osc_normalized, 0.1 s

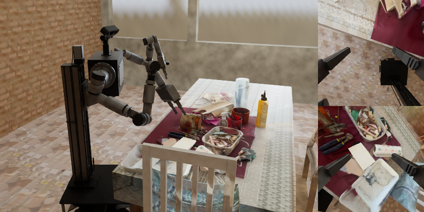R 538 -368 252, 53 0 -85, 42 -87 26, 92. L 475 407 262, 29 2 -96, -1 -100 -3, 92. Base. Head -23 40. Camera 428 -1993 884, 0 94 -34, 100 0 0

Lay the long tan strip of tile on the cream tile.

[0.000, 0.000, 0.000, 0.000, 0.000, 0.000, -1.00, 0.000, 0.000, 0.000, 0.000, 0.000, 0.000, -1.00, 0.029, -0.003, 0.010, 0.000, 0.000]
